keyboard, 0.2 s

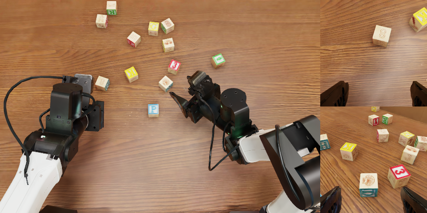R 61 814 323, -67 32 67, 71 -1 71, 61. L -180 783 265, 5 78 62, 100 0 -8, 58. Camera 893, 0 95 31, 100 0 0

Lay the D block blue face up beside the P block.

R> a3 f4 w3 L> a6 r2 s3 q2
